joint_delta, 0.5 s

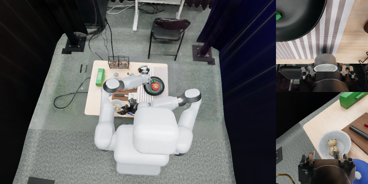R joints 12 65 -79 118 105 -16 29, 266 198 110, 7 70 -71, 81 -45 -37, 55. L joints -17 -84 86 -58 51 2 46, 737 0 47, 72 4 -69, -5 100 1, 68. Camera -21 28 1351, 35 1 -94, 5 -100 1

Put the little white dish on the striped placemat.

R500500500500500500500501 L536496470526541494494489
